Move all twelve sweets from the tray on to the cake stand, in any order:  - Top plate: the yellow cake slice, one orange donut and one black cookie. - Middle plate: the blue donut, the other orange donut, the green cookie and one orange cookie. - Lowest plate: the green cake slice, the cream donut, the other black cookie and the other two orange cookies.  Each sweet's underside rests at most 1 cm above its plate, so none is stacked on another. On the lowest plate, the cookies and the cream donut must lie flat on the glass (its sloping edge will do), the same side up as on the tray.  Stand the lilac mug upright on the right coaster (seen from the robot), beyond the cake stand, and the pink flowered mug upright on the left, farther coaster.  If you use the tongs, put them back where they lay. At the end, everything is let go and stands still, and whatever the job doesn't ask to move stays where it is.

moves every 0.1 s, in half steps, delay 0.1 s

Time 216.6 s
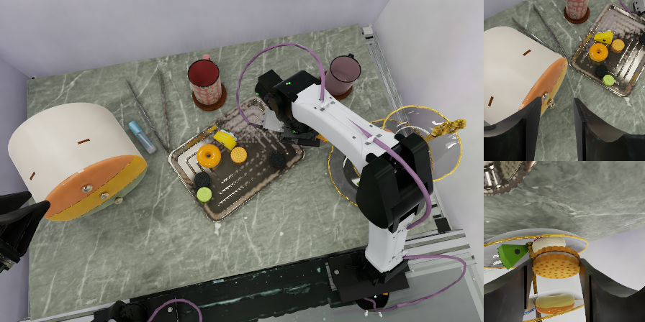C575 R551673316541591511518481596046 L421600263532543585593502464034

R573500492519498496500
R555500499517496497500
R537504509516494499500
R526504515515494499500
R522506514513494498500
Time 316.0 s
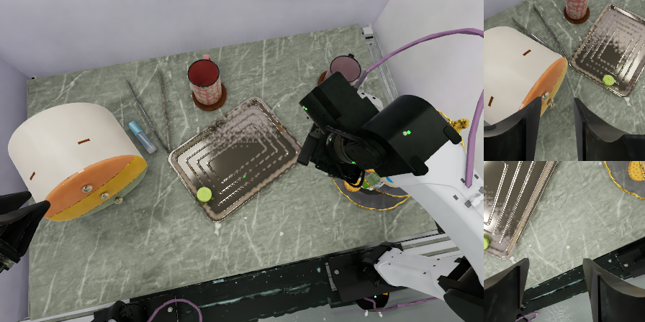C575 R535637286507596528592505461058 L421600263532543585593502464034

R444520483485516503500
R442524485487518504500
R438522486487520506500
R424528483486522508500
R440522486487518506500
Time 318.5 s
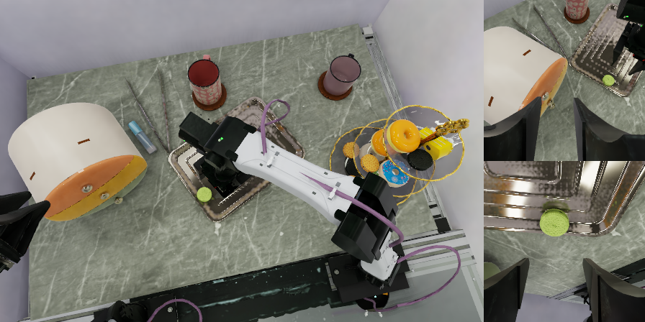C575 R477671281489599495566503425058 L421600263532543585593502464034

R484530477491508496500
R489528475491506496500
R493524474491506494500
R495524475491506494500
R497526475489504494500
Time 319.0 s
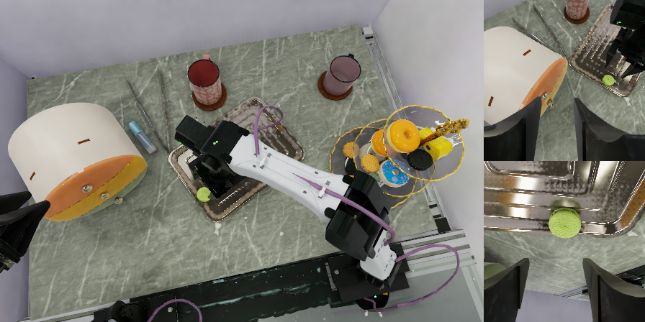C575 R472675281486599494563505423058 L421600263532543585593502464034

R497526473489504494500
R501522474491504492500
R505516474491504492500
R507512475491502492500
R509510475491502492500
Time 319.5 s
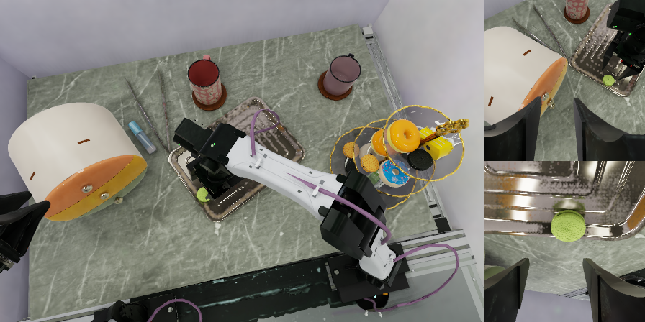C575 R471677281485599493562505422058 L421600263532543585593502464034

R511510476492502490500
R511510476492502490500
R511510476492502490500
R511510476492502490500
R511510476492502490500
R511510476492502490500
R510508478494502491500
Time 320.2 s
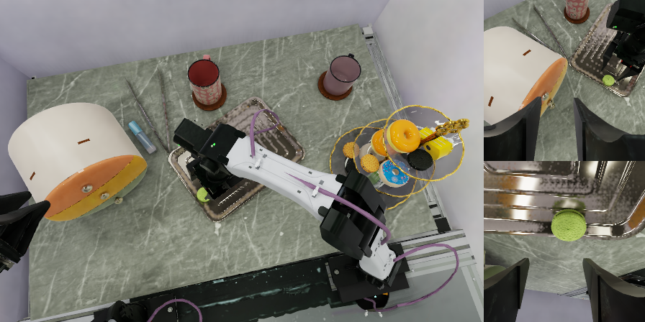C575 R470677280484599493562504422058 L421600263532543585593502464034

R509506483495500493500
R510502490497500495500
R509502496
R509502498
R507500497
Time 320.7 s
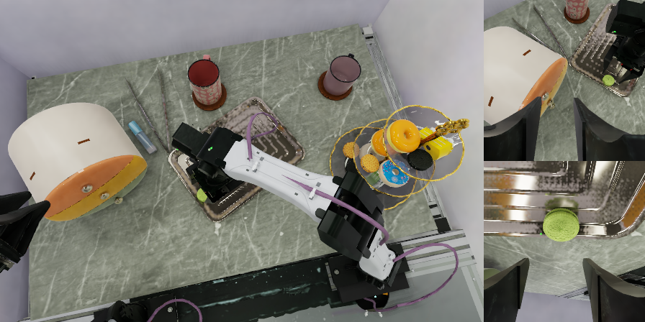C575 R470678278486599491562502422058 L421600263532543585593502464034

R507500497
R507500497
R507500497
R506500499
R507500497
R506500499
R506500499
R506500499
R506500499
R501518494
R498534491
R494538491
R491540494
R488532500
R491526502
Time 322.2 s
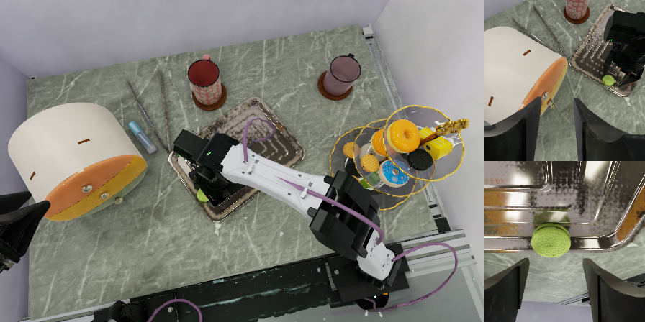C575 R471684276489599490562498422058 L421600263532543585593502464034

R491522504
R493520503
R493520503
R493520503
R493522503
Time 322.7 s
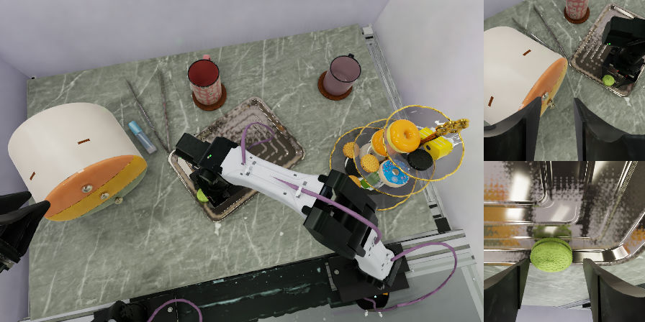C575 R471688276489599490562499421058 L421600263532543585593502464034

R494516501
R496510501
R496504501
R496500501
R496500501
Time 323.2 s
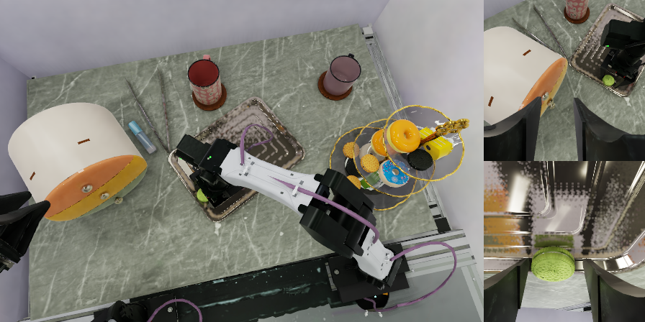C575 R470691276488599490562500421058 L421600263532543585593502464034

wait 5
R498500500500500500494
R498500500500500500494
R498500502500500500488
R498498502500500500488
R498498502500500500488
R498498502500500500488
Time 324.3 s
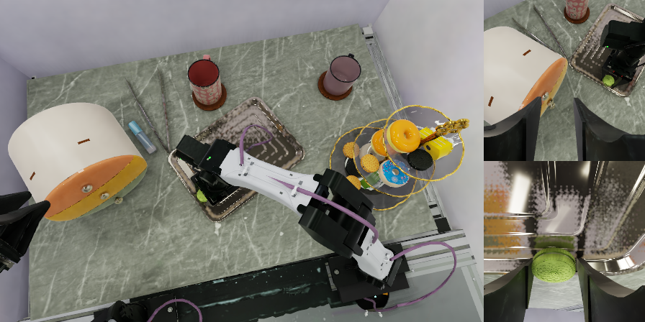C575 R470691276488599490562500421043 L421600263532543585593502464034

R498496502500500500488
R498496502500500500488
R498496502500500500494
R498496502500500500494
R498496502500500500494
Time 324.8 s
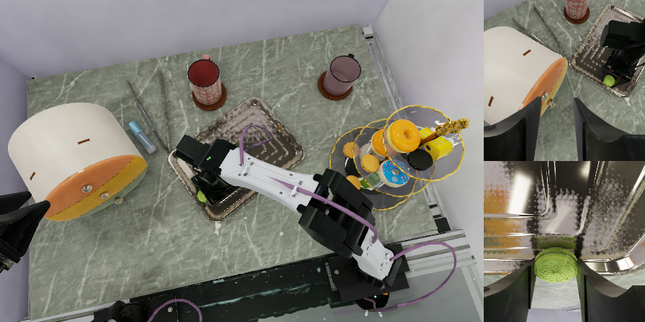C575 R470691276488599490562500421040 L421600263532543585593502464034

R498496502500500500504
R498498502
hold
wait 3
R500472502
R500446502
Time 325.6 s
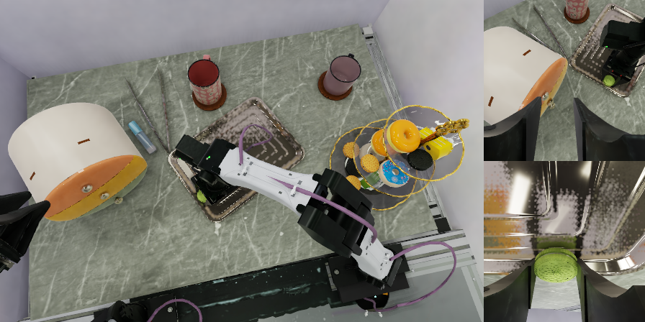C575 R470691277488599490562499421040 L421600263532543585593502464034

R510414502502490500500
R523394498503480496500
R545408497503466493500
R564426496506454491500
R578452497504446489500
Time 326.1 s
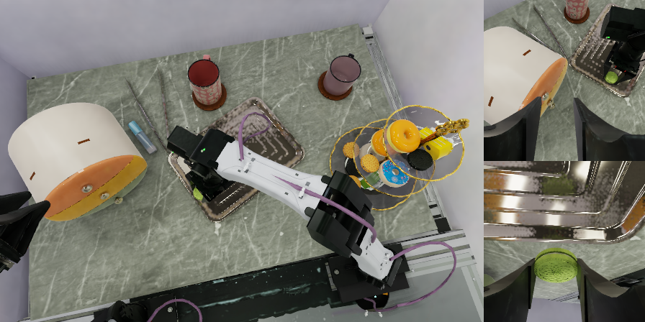C575 R470680276490599489568499427040 L421600263532543585593502464034

R585458504506440489500
R584456517507440493500
R581452524509438496500
R582452526509436496500
R582448526511436498500
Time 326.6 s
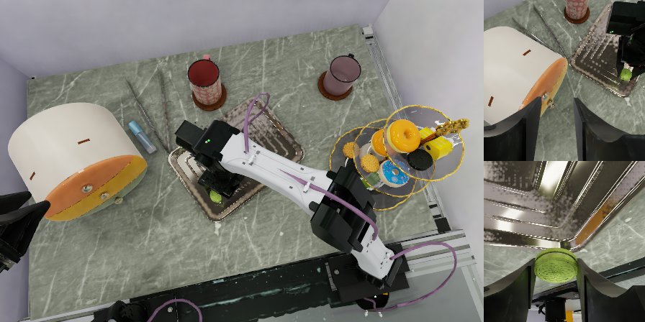C575 R481679275502599486587491452040 L421600263532543585593502464034

R584444531511436498500
R587440533511436498500
R593438536509434498500
R597438537509434498500
R596436539507434497500
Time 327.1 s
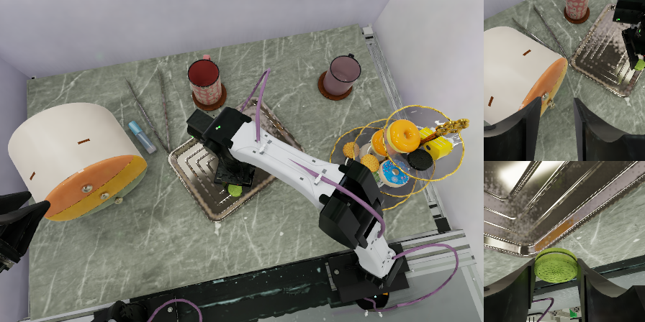C575 R494676279509599488598489485040 L421600263532543585593502464034

R598434540507434497500
R598434540507434497500
R598434540507434497500
R600434542507434495500
R602434540507434495500
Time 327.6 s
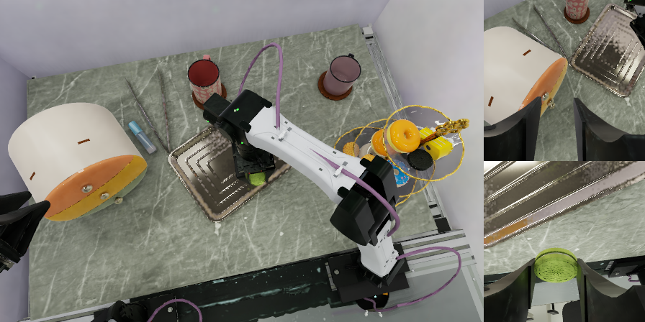C575 R507670285514599491597488520040 L421600263532543585593502464034

R603436538505434493500
R603438538505434493500
R601440536504434491500
R601442534502434488500
R598442531502434488500
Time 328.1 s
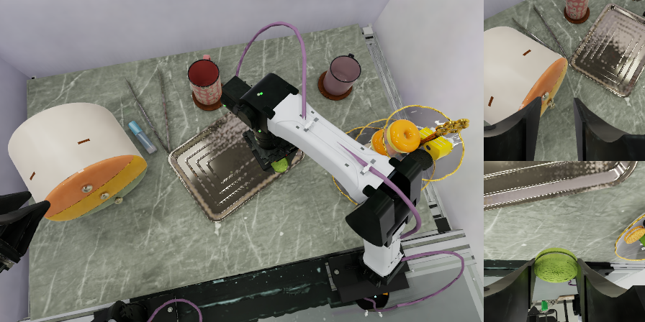C575 R520662292517598497584487552040 L421600263532543585593502464034

R596442531502434488500
R592440528502434488500
R588440529502434488500
R584442529503434486500
R580444528503436486500
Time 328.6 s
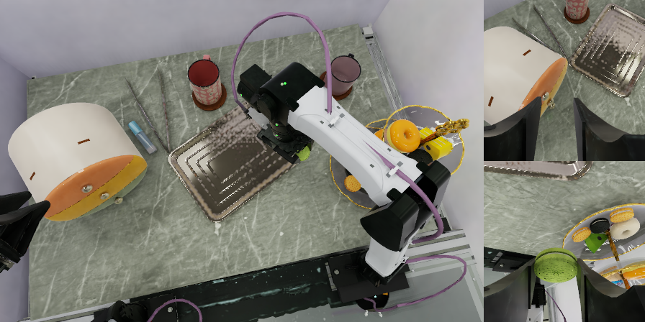C575 R532656298521598503560485578040 L421600263532543585593502464034

R577446525503436486500
R573446524503436486500
R569446524503436484500
R567446523503436484500
R571450522503436484500
